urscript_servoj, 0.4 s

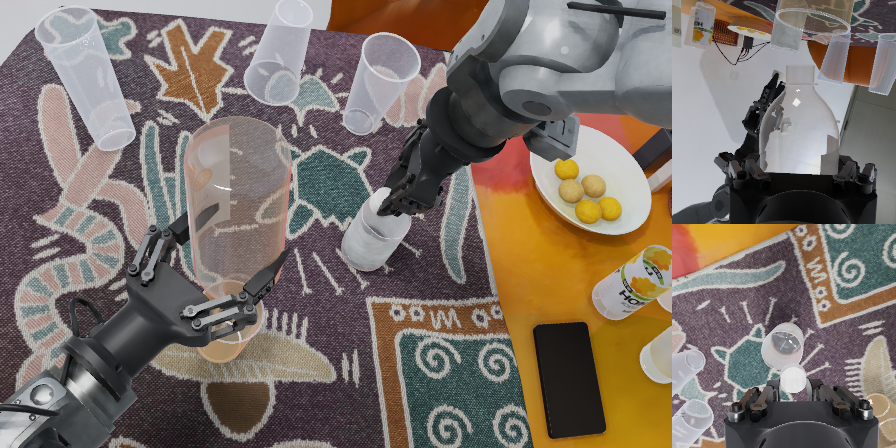R joints 46 73 -118 81 -89 33 16, 552 -109 159, 15 8 -99, -93 36 -11, 31. L joints 64 -55 -1 -87 137 24 -30, 476 62 233, 66 -74 12, 74 63 -21, 81. Camera 153 202 845, 45 -30 -84, -14 -95 27
servoj([0.7968, 1.2723, -2.0676, 1.4069, -1.5488, 0.5817, 0.2735]) # right
rq_move(165) # right
servoj([1.1134, -0.9604, -0.0095, -1.5202, 2.3909, 0.4274, -0.5281]) # left
rq_move(25) # left

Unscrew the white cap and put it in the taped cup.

servoj([0.7529, 1.3272, -2.1042, 1.2642, -1.4844, 0.6516, 0.3797]) # right
rq_move(216) # right
servoj([1.1122, -0.9876, -0.0234, -1.5025, 2.5550, 0.4780, -0.5277]) # left
rq_move(53) # left
